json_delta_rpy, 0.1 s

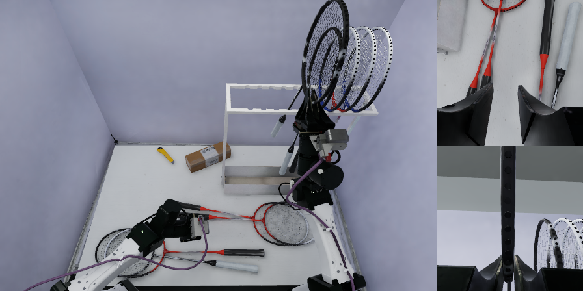R 367 -228 719, 57 3 82, 1 -100 3, 9. L 221 49 198, 26 -82 -51, -95 -12 -29, 31. Camera -124 -2 1129, 62 0 -78, 2 -100 2

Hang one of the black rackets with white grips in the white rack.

{"right": {"position": {"x": 5.9, "y": -1.3, "z": -5.8}, "rotation": {"roll": -0.1, "pitch": 1.3, "yaw": -0.2}, "grip": 0.00}, "left": {"position": {"x": -2.0, "y": 0.9, "z": -5.4}, "rotation": {"roll": 0.9, "pitch": 0.4, "yaw": 0.1}, "grip": 0.31}}
